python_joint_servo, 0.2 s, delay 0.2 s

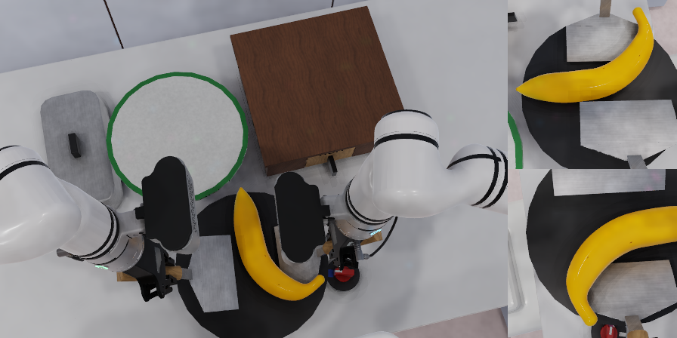R joints 50 94 -114 -106 -116 -106 168, 261 -128 168, 0 7 -100, 99 -13 -1, 18. L joints -66 -69 139 96 82 73 -148, 276 100 202, -8 -22 -97, -99 10 6, 18. Camera 109 27 1024, 32 -8 -94, -25 -97 0
right.servo_j([0.870, 1.649, -1.998, -1.854, -2.016, -1.856, 2.939])
right.gripper.move(0.018)
left.servo_j([-1.145, -1.205, 2.418, 1.681, 1.439, 1.272, -2.583])
left.gripper.move(0.018)

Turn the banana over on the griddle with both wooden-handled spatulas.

right.servo_j([0.861, 1.596, -1.961, -1.870, -1.973, -1.871, 2.918])
right.gripper.move(0.000)
left.servo_j([-1.126, -1.158, 2.397, 1.687, 1.408, 1.292, -2.548])
left.gripper.move(0.000)
